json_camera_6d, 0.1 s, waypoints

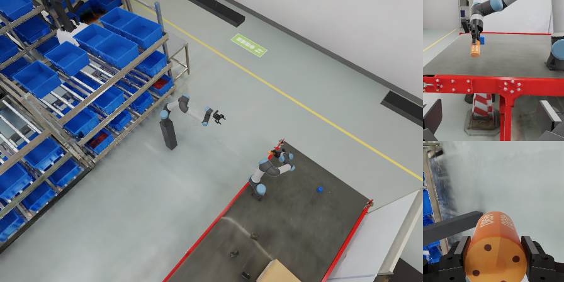R 813 160 3612, -63 -12 77, 39 80 45, 43. L 159 -263 3678, 77 62 -15, -62 68 -39, 85. Camera 3416, 1 -48 -88
{"right": {"position": [0.813, 0.160, 3.612], "rotation": [0.669, -0.585, 0.458, 0.394, 0.802, 0.448], "gripper": 0.043}, "left": {"position": [0.159, -0.263, 3.678], "rotation": [0.136, -0.391, -0.910, -0.624, 0.679, -0.385], "gripper": 0.085}}

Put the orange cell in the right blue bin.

{"right": {"position": [0.763, 0.093, 3.614], "rotation": [0.610, -0.645, 0.460, 0.367, 0.745, 0.558], "gripper": 0.003}, "left": {"position": [0.159, -0.263, 3.677], "rotation": [0.135, -0.386, -0.913, -0.623, 0.683, -0.381], "gripper": 0.085}}
